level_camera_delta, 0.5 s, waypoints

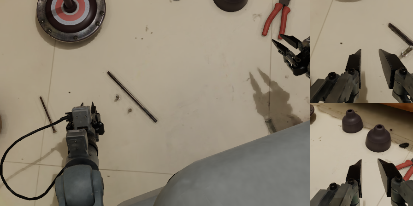R 307 998 330, -47 57 67, 82 0 57, 24. L -180 1111 184, -8 70 71, 100 1 10, 24. Camera 1191, 0 99 17, 100 0 0

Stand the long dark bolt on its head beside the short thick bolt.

R500500500500500500501 L470488494474462491499
